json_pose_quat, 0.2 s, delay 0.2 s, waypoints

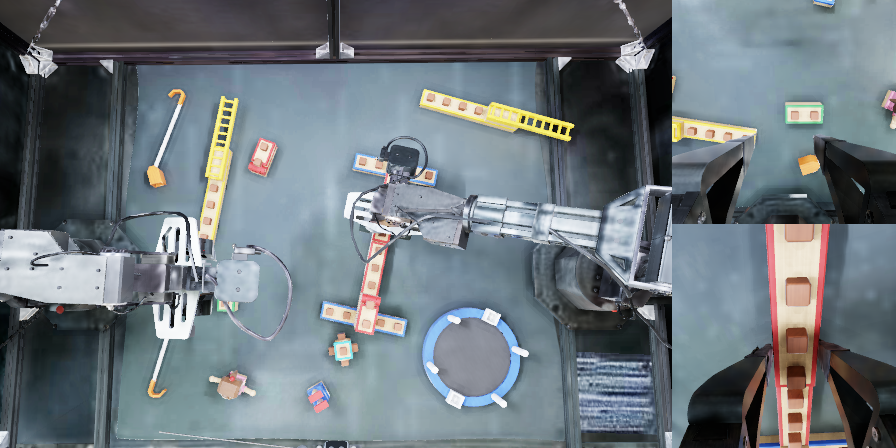R 92 -89 42, 0 -1 -100, -22 -98 1, 31. L -3 182 204, 0 -17 -99, -100 1 -1, 43. Camera 0 -7 853, 11 1 -99, 0 -100 -1
{"right": {"position": [0.092, -0.089, 0.042], "rotation": [0.007, 0.994, -0.110, 0.002], "gripper": 0.031}, "left": {"position": [-0.003, 0.182, 0.204], "rotation": [0.057, 0.700, -0.710, 0.060], "gripper": 0.043}}

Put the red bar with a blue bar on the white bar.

{"right": {"position": [0.099, -0.088, 0.041], "rotation": [0.011, 0.994, -0.108, 0.014], "gripper": 0.000}, "left": {"position": [-0.002, 0.182, 0.204], "rotation": [0.059, 0.699, -0.710, 0.061], "gripper": 0.044}}
